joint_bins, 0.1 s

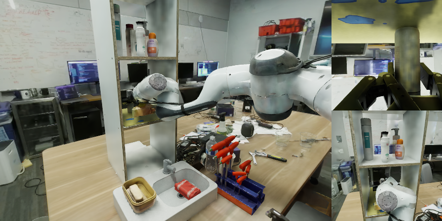R joints -34 76 69 -67 -131 150 72, 934 75 378, 91 -4 -42, 4 100 0, 37. Camera 73 432 596, 79 -55 -28, -57 -82 0

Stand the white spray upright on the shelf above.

128 128 128 128 128 128 127 1
